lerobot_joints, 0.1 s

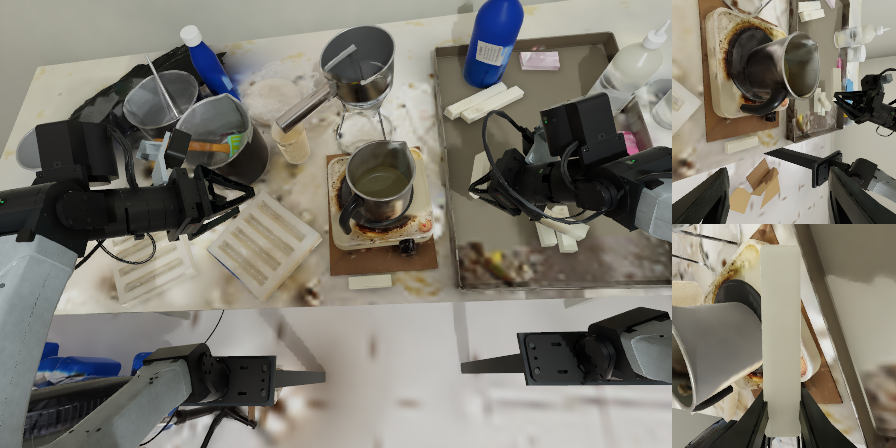R joints 18 70 38 -25 -22 53, 268 -173 158, 39 49 -78, -37 -69 -62, 18. L joints 5 62 57 -60 47 -16, 232 199 282, 32 -71 -62, -2 -66 75, 59. Camera -8 8 727, 39 10 -92, -5 -99 -14
{"right_j1.pos": 17.9, "right_j2.pos": 70.2, "right_j3.pos": 37.9, "right_j4.pos": -24.7, "right_j5.pos": -22.0, "right_j6.pos": 52.5, "right_grip.pos": 18, "left_j1.pos": 5.3, "left_j2.pos": 62.4, "left_j3.pos": 57.2, "left_j4.pos": -60.1, "left_j5.pos": 46.7, "left_j6.pos": -15.6, "left_grip.pos": 60}

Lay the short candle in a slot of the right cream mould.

{"right_j1.pos": 21.0, "right_j2.pos": 61.9, "right_j3.pos": 32.4, "right_j4.pos": -16.8, "right_j5.pos": -30.1, "right_j6.pos": 57.9, "right_grip.pos": 3, "left_j1.pos": 2.3, "left_j2.pos": 59.6, "left_j3.pos": 49.7, "left_j4.pos": -47.7, "left_j5.pos": 54.4, "left_j6.pos": -24.8, "left_grip.pos": 59}
